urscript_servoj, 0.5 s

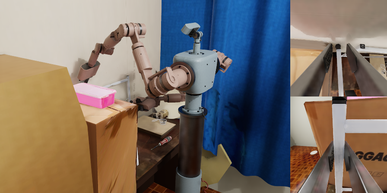R joints -65 102 43 -67 93 49 -83, 294 254 424, -12 99 -6, 99 12 0, 17. L joints -56 103 -106 82 15 30 -36, 677 299 544, 55 -4 -84, 5 -100 8, 30. Camera -676 1445 1089, 55 -76 -34, -81 -59 0
servoj([-1.1364, 1.7885, 0.7473, -1.1659, 1.6243, 0.8497, -1.4565]) # right
rq_move(202) # right
servoj([-0.9820, 1.7938, -1.8461, 1.4392, 0.2581, 0.5267, -0.6217]) # left
rq_move(163) # left

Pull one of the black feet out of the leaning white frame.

servoj([-1.1306, 1.7757, 0.7363, -1.1702, 1.6492, 0.8460, -1.4638]) # right
rq_move(248) # right
servoj([-0.9643, 1.7784, -1.8692, 1.4451, 0.3381, 0.5166, -0.6835]) # left
rq_move(168) # left
